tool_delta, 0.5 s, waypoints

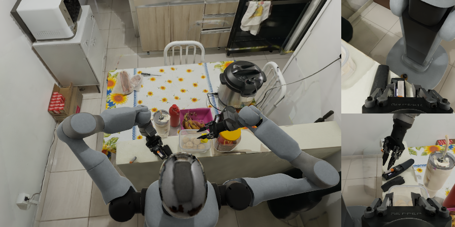R 131 1025 477, -74 67 1, 2 0 100, 35. L -86 1165 423, 29 88 -37, -80 1 -60, 34. Camera 1229, -2 86 51, 100 2 0

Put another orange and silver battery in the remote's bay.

R500500500500500500499 L449575476497458553501
